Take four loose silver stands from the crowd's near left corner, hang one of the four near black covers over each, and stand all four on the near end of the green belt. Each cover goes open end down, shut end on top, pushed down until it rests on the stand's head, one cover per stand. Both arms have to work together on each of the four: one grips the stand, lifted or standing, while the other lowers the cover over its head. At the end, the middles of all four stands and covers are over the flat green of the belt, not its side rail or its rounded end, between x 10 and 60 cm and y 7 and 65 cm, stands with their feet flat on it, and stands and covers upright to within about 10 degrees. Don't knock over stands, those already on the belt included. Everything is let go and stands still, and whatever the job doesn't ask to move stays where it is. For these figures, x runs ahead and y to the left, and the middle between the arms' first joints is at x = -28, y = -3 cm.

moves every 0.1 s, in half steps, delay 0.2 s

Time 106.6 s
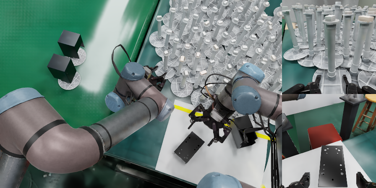C568 R551748307456577453427500568087 L523766387559549564574500433043

R488542488 L531514532
R488542488 L526512526
R488544488 L522510523
R488542488 L515508516
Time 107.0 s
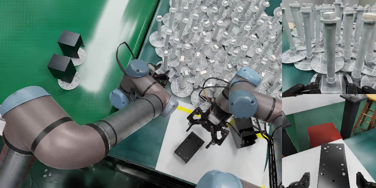C568 R550753306456577453427500568087 L527768391559549564574500433043

R488542488 L510506511
R488534490 L505506505
R491528491 L503506504
R493518495 L500506502498500502460
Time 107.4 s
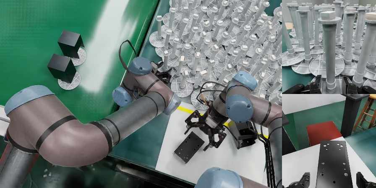C568 R549758305456577453427500568087 L529768393559549564574500433043

R495512497 L500504502498500502460
R496506499 L500504500498500502460
R498504498
R498502498500500500460 L498502500500500500468
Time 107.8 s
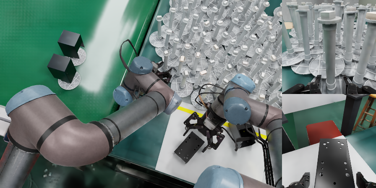C568 R548761304456577453427500568087 L529769393558550564574500433037

R498500498500500500460 L500502500500500500479
R498500498500500500460 L498500500500500500479
L498500500498500502479
R498500500500500500460 L498496498495500505490
